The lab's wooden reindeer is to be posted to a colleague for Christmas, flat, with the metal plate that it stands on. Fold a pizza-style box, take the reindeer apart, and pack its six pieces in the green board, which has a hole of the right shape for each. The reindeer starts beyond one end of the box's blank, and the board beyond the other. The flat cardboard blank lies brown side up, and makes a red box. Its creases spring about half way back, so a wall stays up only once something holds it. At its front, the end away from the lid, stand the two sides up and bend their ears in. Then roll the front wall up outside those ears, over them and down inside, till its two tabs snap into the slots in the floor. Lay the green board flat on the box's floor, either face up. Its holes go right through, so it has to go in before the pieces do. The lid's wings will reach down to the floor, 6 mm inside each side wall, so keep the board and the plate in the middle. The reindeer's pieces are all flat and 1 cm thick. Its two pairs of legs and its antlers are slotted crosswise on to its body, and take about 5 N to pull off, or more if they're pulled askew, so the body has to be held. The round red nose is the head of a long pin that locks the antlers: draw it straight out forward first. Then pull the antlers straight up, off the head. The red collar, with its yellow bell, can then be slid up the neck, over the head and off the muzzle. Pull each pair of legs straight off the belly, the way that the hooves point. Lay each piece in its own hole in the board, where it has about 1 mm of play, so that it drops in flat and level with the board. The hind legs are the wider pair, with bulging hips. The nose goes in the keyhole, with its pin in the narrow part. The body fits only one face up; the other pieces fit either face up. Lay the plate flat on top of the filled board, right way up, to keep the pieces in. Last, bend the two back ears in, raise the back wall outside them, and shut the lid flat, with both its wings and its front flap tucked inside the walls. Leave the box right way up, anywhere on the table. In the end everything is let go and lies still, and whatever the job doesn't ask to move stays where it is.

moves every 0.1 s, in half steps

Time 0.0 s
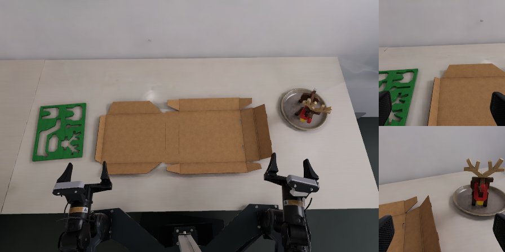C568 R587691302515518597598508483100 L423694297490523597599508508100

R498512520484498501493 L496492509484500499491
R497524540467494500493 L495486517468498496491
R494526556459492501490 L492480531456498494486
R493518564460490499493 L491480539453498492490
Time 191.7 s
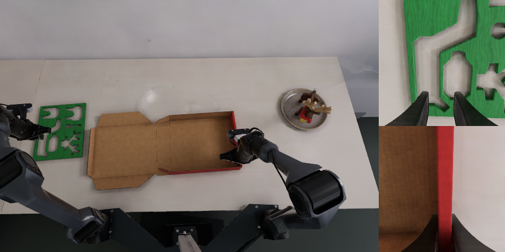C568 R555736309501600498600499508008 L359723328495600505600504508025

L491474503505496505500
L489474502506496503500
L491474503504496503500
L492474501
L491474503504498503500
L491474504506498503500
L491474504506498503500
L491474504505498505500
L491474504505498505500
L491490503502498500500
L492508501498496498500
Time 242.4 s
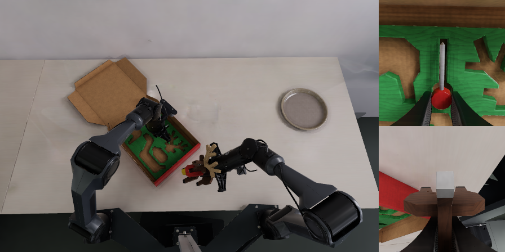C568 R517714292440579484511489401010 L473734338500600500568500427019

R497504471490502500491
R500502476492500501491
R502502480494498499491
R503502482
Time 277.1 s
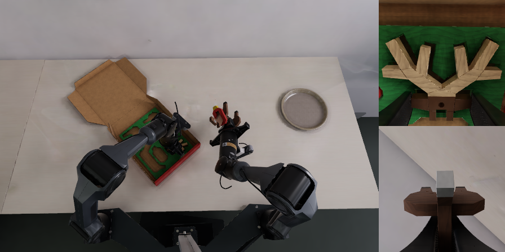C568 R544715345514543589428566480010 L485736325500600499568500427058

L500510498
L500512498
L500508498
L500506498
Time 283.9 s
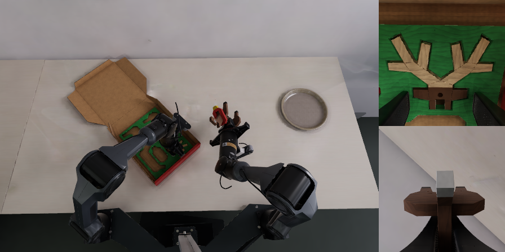C568 R544715345514542589428566480010 L486735324500600500568500427064

L500494502
hold
hold
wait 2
L500480500
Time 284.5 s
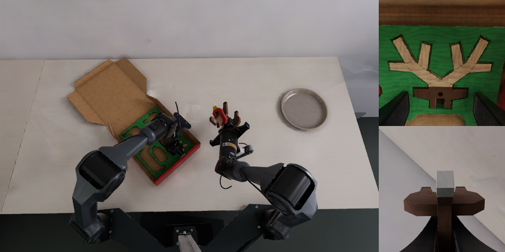C568 R544715345514542589428566480010 L486734324500600500568500427064

L500460500
L500428500
L500408500503500496500
L508398503504492489500
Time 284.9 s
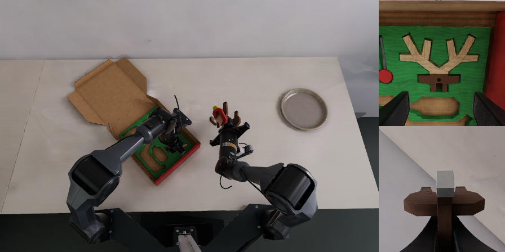C568 R544715345514542589428566480010 L487722324501600501568500426064

L515398509504484480500
L528410515501476472500
L535422518498470465500
L541430520496466463500
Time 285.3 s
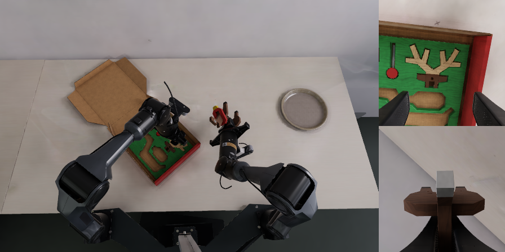C568 R544715345514542589428566480010 L491708327516599503576490435064

L543432522495466460500
L545434522495464460500
L546434525495464460500
L548440525493462462500
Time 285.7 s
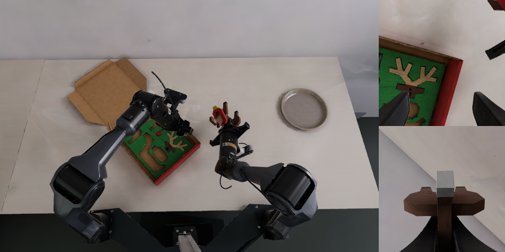C568 R544715345514542589428566480010 L498697330534594505583472452064

L550444529492462464500
L551454533490460464500
L551460535488458465500
L553474536483458469500
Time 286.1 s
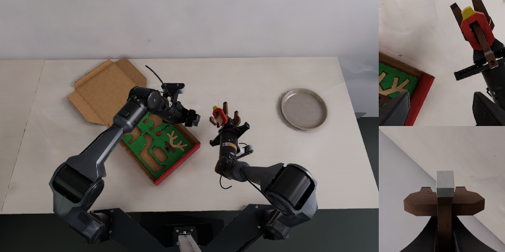C568 R544715345514542589428566480010 L505689333549587508585455472064

L552486538481458470500
L552498538478458474500
L552504538476458475500
L554508536474458475500
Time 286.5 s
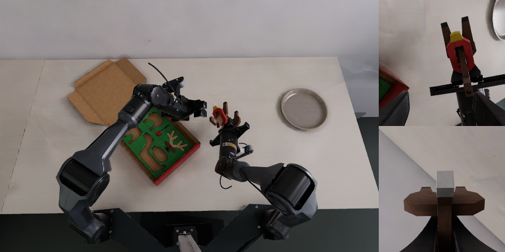C568 R544715345514542589428566480010 L513688338558581510581442498064

L556512536474458475500
L557520533479468480500
L554526528486476485500
L537520519494486491500
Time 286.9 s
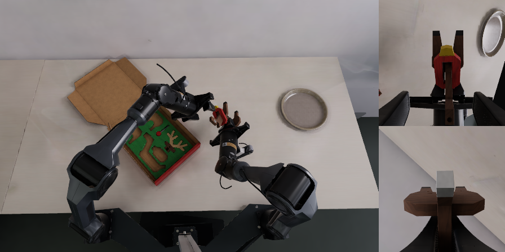C568 R544715345514542589428566480010 L520691342563577511575436518064

L532522516497492493500
L528522515501494496500
L528524515501496496500
L522518512
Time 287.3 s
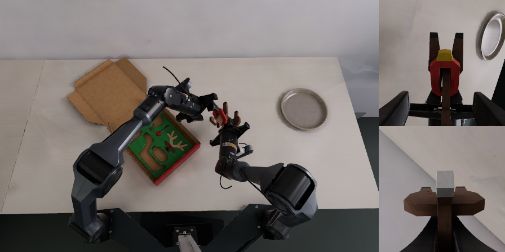C568 R544715345514542589428566480010 L524694343564576511574436521064

L518516511
L518514511
L518516511
L521518510
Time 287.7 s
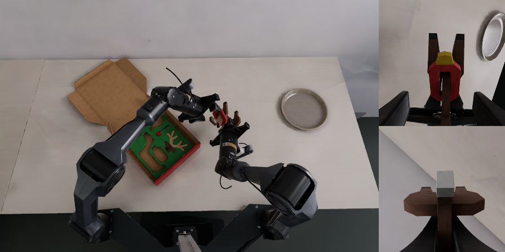C568 R544715345514542589428566480010 L525696343564576511574436521064

L519518509
L518514511
L512510510
L510506510
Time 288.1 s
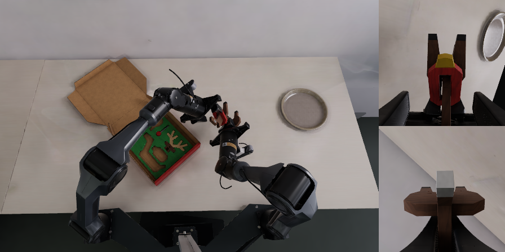C568 R544715345514542589428566480010 L527698343564576511574436521064

L508504510
L507504507
L507504507
L507504507
L507506507
L507504507
L507506507
L507504507
L507504507
L507504507
L507504507
L514512511497500495500
L520518512493502493500
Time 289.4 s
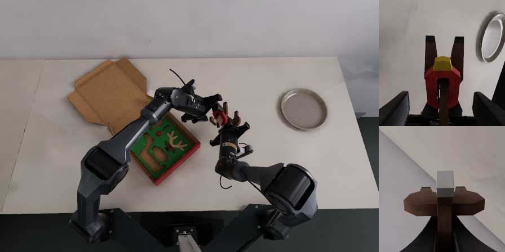C568 R544715345514542589428566480010 L528699344565575511572434522064

L521520510491504492500
L515518505493504495500
L512516500494506497500
L510514500494504499500
